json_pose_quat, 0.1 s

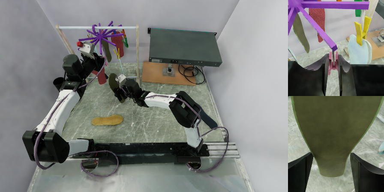R 359 151 125, 56 74 -37, 80 -61 -1, 63. L 427 214 353, 91 -41 -2, -41 -91 1, 14. Camera -123 6 856, 52 -3 -85, -2 -100 2
{"right": {"position": [0.359, 0.151, 0.125], "rotation": [0.252, -0.742, -0.366, -0.503], "gripper": 0.063}, "left": {"position": [0.427, 0.214, 0.353], "rotation": [0.153, 0.698, -0.147, 0.684], "gripper": 0.014}}

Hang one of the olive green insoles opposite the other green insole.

{"right": {"position": [0.386, 0.173, 0.162], "rotation": [0.274, -0.680, -0.378, -0.565], "gripper": 0.023}, "left": {"gripper": 0.000}}
